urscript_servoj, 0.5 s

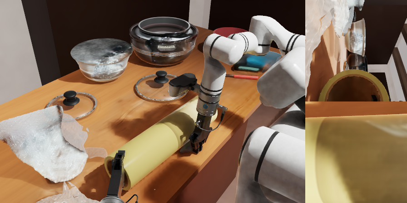R joints 84 90 -124 -92 -97 -96 267, 280 -12 14, 5 8 -100, 2 -100 -7, 13. L joints 3 -110 53 76 68 92 -180, 355 224 95, 65 -76 0, 0 0 100, 16. Camera -81 572 630, 57 -61 -55, -73 -68 0
servoj([1.4700, 1.5761, -2.1727, -1.6101, -1.6955, -1.6782, 4.6666]) # right
rq_move(202) # right
servoj([0.0508, -1.9157, 0.9300, 1.3274, 1.1869, 1.6029, -3.1436]) # left
rq_move(189) # left

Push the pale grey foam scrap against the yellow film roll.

servoj([1.4712, 1.5761, -2.1732, -1.6021, -1.6972, -1.6774, 4.6627]) # right
rq_move(207) # right
servoj([0.0541, -1.9175, 0.9297, 1.3277, 1.1878, 1.5969, -3.1418]) # left
rq_move(70) # left
